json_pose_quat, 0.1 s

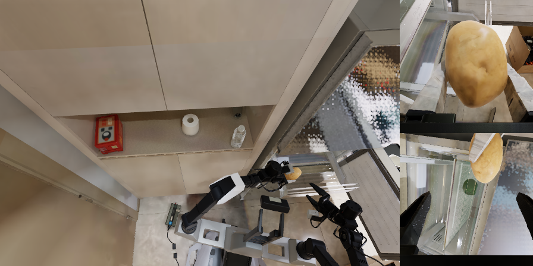R 226 -239 329, 74 55 -38, 28 25 93, 100. L 304 -157 300, 35 -87 -35, -93 -37 0, 60. Camera -123 249 1311, 50 10 -86, 19 -98 0
{"right": {"position": [0.226, -0.239, 0.329], "rotation": [0.258, 0.361, 0.747, 0.496], "gripper": 0.100}, "left": {"position": [0.304, -0.157, 0.300], "rotation": [0.319, 0.681, -0.462, 0.471], "gripper": 0.060}}

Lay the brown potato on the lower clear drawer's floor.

{"right": {"position": [0.223, -0.232, 0.332], "rotation": [0.256, 0.350, 0.752, 0.496], "gripper": 0.101}, "left": {"position": [0.302, -0.166, 0.301], "rotation": [0.325, 0.675, -0.466, 0.471], "gripper": 0.019}}
